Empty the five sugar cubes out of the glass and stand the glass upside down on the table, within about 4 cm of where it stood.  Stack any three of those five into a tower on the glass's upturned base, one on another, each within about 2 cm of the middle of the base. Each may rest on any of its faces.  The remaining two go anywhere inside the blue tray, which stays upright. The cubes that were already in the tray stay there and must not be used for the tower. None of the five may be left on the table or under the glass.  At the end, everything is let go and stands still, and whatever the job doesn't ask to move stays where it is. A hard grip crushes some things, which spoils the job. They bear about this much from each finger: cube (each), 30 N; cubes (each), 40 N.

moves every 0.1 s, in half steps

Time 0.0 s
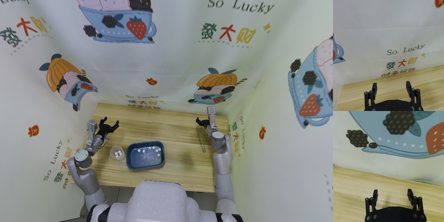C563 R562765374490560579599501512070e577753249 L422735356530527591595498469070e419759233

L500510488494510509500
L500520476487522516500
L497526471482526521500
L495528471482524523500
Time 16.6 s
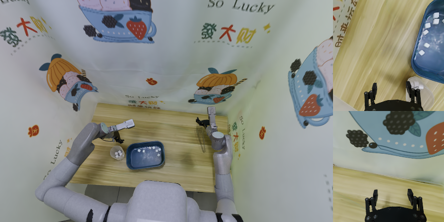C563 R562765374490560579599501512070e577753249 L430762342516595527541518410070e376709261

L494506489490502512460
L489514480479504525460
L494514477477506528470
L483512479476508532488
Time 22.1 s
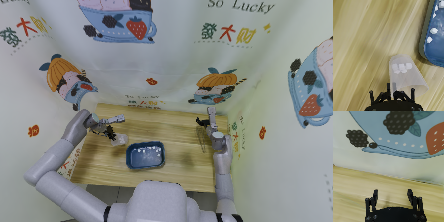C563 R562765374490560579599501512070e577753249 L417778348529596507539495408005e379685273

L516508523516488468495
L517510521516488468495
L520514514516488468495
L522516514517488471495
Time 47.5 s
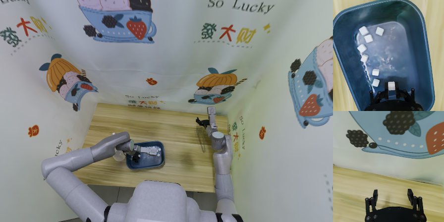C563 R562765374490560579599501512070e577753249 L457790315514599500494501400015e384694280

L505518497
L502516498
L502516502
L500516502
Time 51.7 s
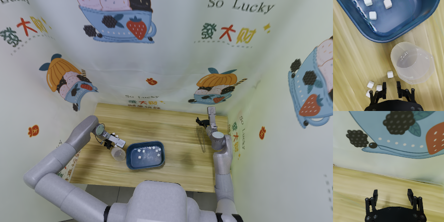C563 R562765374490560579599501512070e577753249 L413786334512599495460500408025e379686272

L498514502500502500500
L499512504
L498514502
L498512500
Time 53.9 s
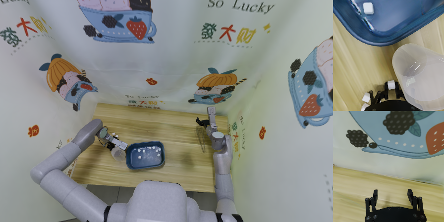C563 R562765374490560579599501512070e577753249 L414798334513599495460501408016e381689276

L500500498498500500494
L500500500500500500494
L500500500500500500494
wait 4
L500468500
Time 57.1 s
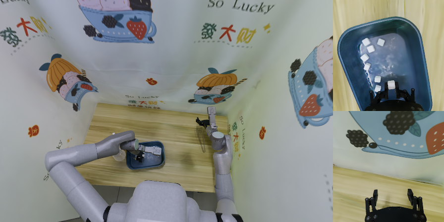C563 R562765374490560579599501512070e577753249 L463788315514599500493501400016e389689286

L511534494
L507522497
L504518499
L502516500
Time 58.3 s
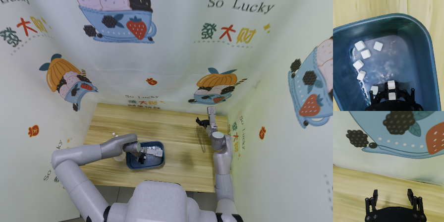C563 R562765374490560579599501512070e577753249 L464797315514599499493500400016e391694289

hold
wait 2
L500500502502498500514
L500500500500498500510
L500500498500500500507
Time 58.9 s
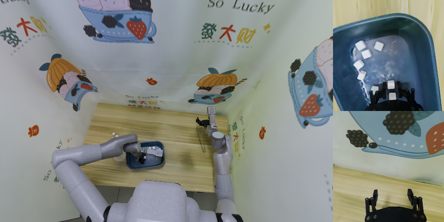C563 R562765374490560579599501512070e577753249 L465797315514599500494500400025e391694289

hold
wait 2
L498470500
L498438500
L481426515500488500500
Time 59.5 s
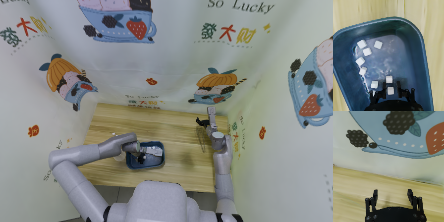C563 R562765374490560579599501512070e577753249 L463790314514599499495500400025e389691287

L460430529500474500500
L443450536502466498500
L440466538502466498500
L457484525500476500500
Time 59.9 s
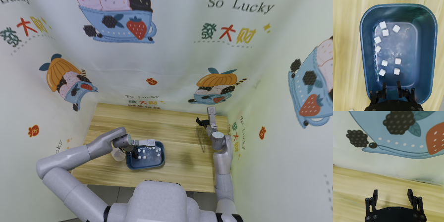C563 R562765374490560579599501512070e577753249 L453781320514599502516500401025e383688279

L457484527500476500500
L446482531500468500500
L457484527502474500500
L456488529502476500500
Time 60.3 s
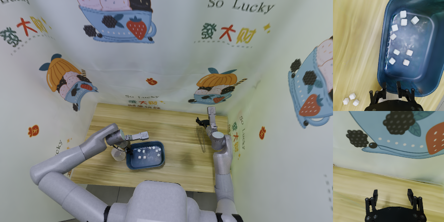C563 R562765374490560579599501512070e577753249 L444778325513599505533500406025e380688274

L446488531500470498500e488490477
L454490528502476500500e491488484
L454490528502474500500
L446490531500468500500
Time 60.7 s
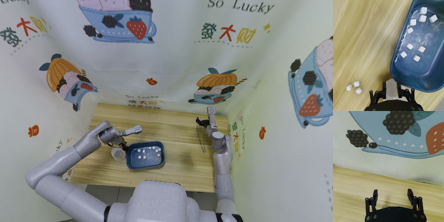C563 R562765374490560579599501512070e577753249 L435776331512599507551500414025e378687271

L455492526500476500500
L457496525500476500500
L446496529500468500500
L453498524500476500500
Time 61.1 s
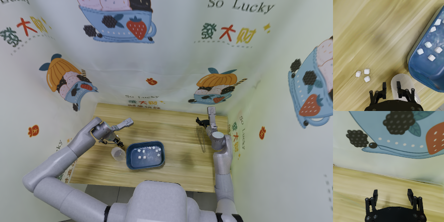C563 R562765374490560579599501512070e577753249 L425775336510599510566500425025e377687268

L455506522500476500500e498492498
L446512529500468500500e500494500
L453508526502476502500
L464520522500482500500
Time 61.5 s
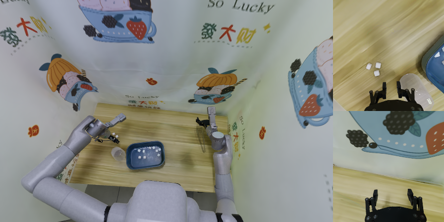C563 R562765374490560579599501512070e577753249 L417777341509599512578500437025e377687268

L466532518498480500500
L462536518500480502500
L471528515500486500500
L484516507500492500500e504490509
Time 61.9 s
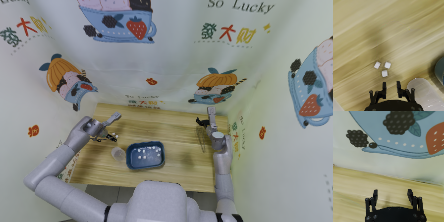C563 R562765374490560579599501512070e577753249 L411783344508599512585500447025e377689269

L489514506500494500500e506488511
L488514508500494502500
L486516508500494500500
L491516504500496500500
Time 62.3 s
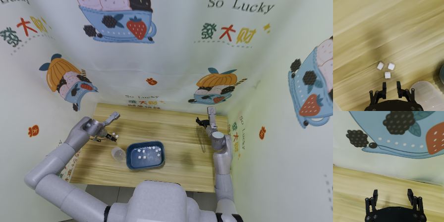C563 R562765374490560579599501512070e577753249 L409786345507599513587500450025e378688271

L491514503500496500500
L493512503500496500500
L493512505500494500500e506490511
L493512505e508486514
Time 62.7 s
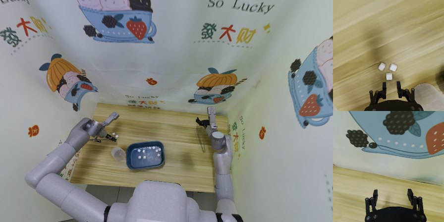C563 R562765374490560579599501512070e577753249 L408789345507599513588500453025e379687272

L491506504
L497500504
hold
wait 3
L504514503
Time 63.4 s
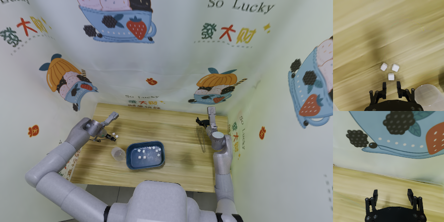C563 R562765374490560579599501512070e577753249 L407789346507599513588500453025e379687273

L506526503
L504530501
L500524500
L500520500
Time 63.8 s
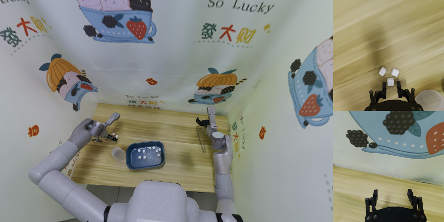C563 R562765374490560579599501512070e577753249 L408794347507599513588500453025e381688275

L498516500
L498516498
L498516500
L498516498
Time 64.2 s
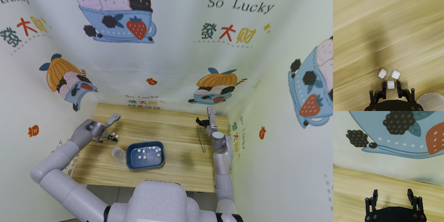C563 R562765374490560579599501512070e577753249 L408796347507599513588500453025e381689276

L498514498
L498510498498500502484
L498504500500500502484
L500502500500500500488
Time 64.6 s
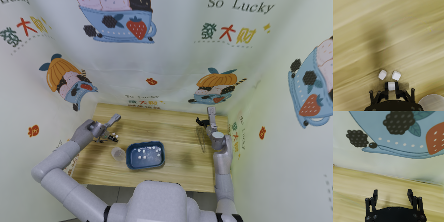C563 R562765374490560579599501512070e577753249 L408798347506599513588500453015e382689277

L500502498500500500494
L500502498500500500494
L498500500500500500494
L498500500500500500504
L500500498
L500500500
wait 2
L500476498
L501450496
L510422488502510498500
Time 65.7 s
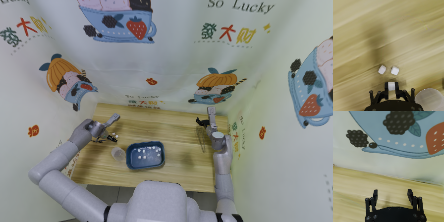C563 R562765374490560579599501512070e577753249 L408792345506599512588500452015e380687274

L521408475502518498500
L527410460502524498500
L531416453502530498500
L534436447502532498500
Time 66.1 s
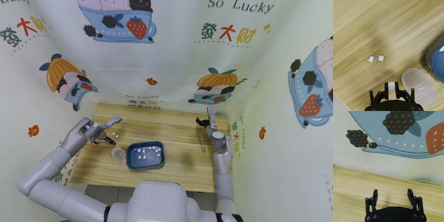C563 R562765374490560579599501512070e577753249 L413776336508599511577500437015e375684264

L534452449502530498500
L525472462500520498500
L522482467500518498500
L518488467500518500500
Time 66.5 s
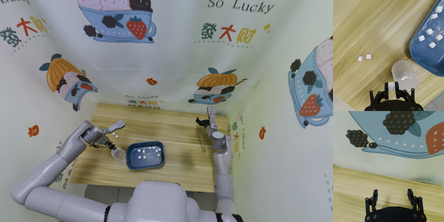C563 R562765374490560579599501512070e577753249 L417771328510599509566500425015e373683258

L520490467500518500500
L517492475502514500500
L514494480502512498500
L511496482500510498500
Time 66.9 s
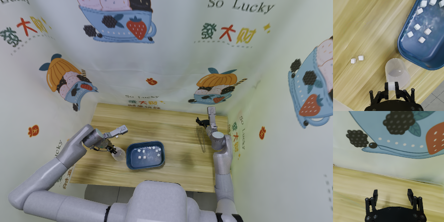C563 R562765374490560579599501512070e577753249 L420770323511599508559500419015e372685254

L509496485500508500500
L508496487500506500500
L508498489500506500500e497514491
L508498489500506500500e497514491
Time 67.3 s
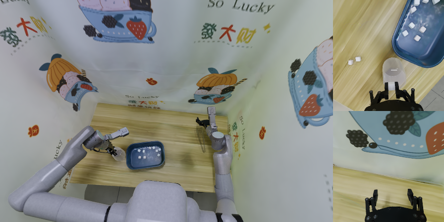C563 R562765374490560579599501512070e577753249 L421769321511599508555501416015e371686253

L509500485500506498500
L506500489
L503498496
hold
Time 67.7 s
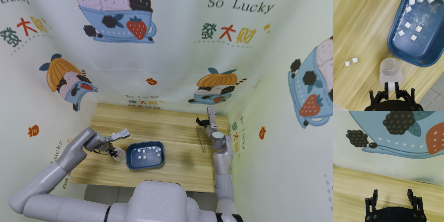C563 R562765374490560579599501512070e577753249 L422769319512599508553500415015e371687251

hold
hold
L502506500
L502514500
L500518498
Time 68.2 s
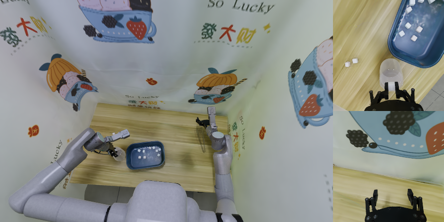C563 R562765374490560579599501512070e577753249 L422771319512599508553501415015e371687252

L498510498
L500510498
L500512498
L500514498
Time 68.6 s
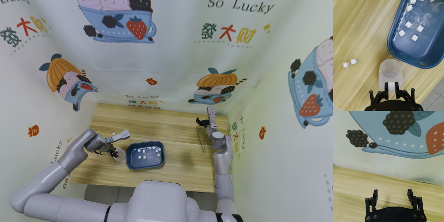C563 R562765374490560579599501512070e577753249 L422773319512599508553501415015e371687252

L500514498
L500508500498502502514
L500504500498502502510
L500500500500500500507
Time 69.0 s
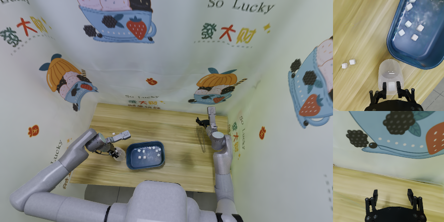C563 R562765374490560579599501512070e577753249 L423774319512599507552500415024e371687253

hold
hold
hold
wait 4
L500474500
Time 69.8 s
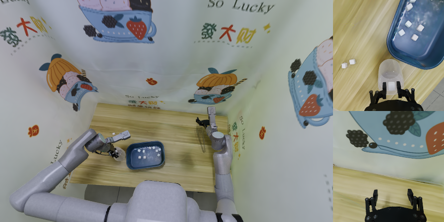C563 R562765374490560579599501512070e577753249 L422773318512599507553500415025e371687253

L500448502
L496456520502518500500
L494478531502534500500
L490496531500536500500
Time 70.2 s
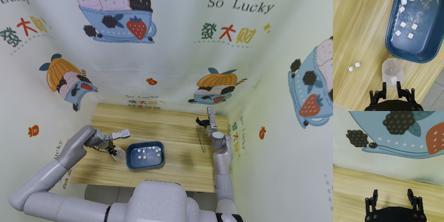C563 R562765374490560579599501512070e577753249 L422767322513599506538500408025e372685254

L488500530500536500500
L486502530500536502500
L486504532500536502500
L488510530500536502500e510496532
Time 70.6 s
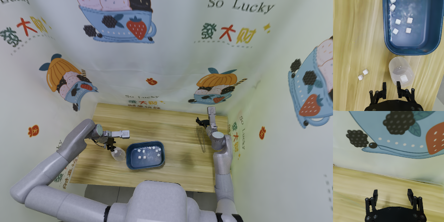C563 R562765374490560579599501512070e577753249 L420767328514599503512501401025e374682260

L487514528500536502500e512498533
L491520529498536500500
L486524530498536502500
L485528528500536502500
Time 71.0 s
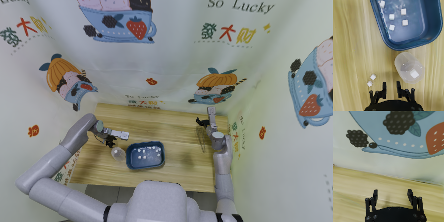C563 R562765374490560579599501512070e577753249 L419771334515599499485501401025e377681268

L487530528500538502500
L487532528500538502500
L486532530498536502500
L486534530498536502500
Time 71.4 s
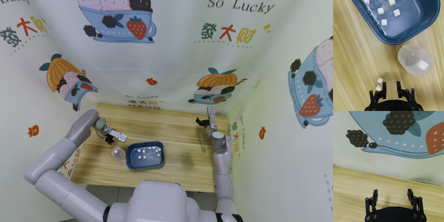C563 R562765374490560579599501512070e577753249 L417777340514599495458501409025e382681276

L486534532500536502500
L487534528500536502500
L487532528500536502500
L491520517500520502500
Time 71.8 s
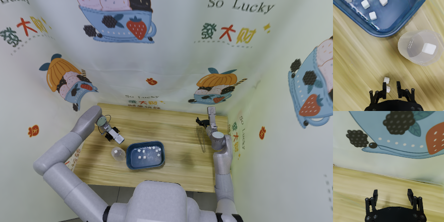C563 R562765374490560579599501512070e577753249 L415783346512599492437501423025e387682283

L491518515500518502500
L493518519500522502500
L493518519500520502500
L494512513500514500500
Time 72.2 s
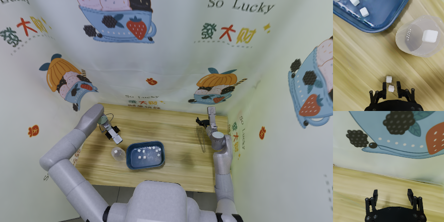C563 R562765374490560579599501512070e577753249 L414786349510599490427500432025e391684288

L494510509500512500500
L496510509500510502500
L496510511500510502500
L496510511500512500500
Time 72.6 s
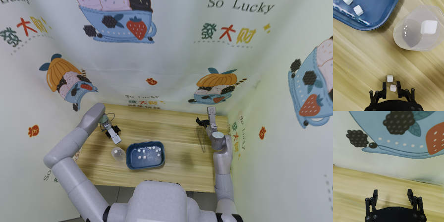C563 R562765374490560579599501512070e577753249 L414788350509599489421500438025e393685290

L494510511500512500500
L496508509502510500500
L497504506
hold
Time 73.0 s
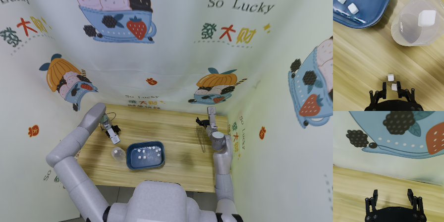C563 R562765374490560579599501512070e577753249 L413789352508599489418501442025e394686291

hold
hold
L500516500
L502526498500502502500
L501530496
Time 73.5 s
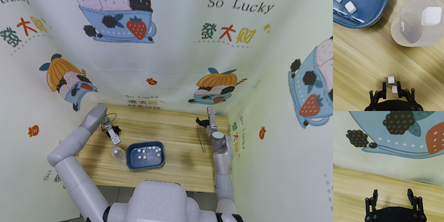C563 R562765374490560579599501512070e577753249 L414792352508599489418501443025e395688292

L500522498
L498518498
L498516500
L498514500e500518500
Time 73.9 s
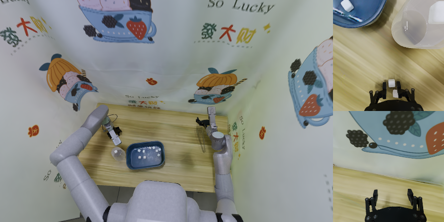C563 R562765374490560579599501512070e577753249 L414795351508599489417500443025e395690293

L498514500e500520500
L500514500
L498514500
L500508500500500500484
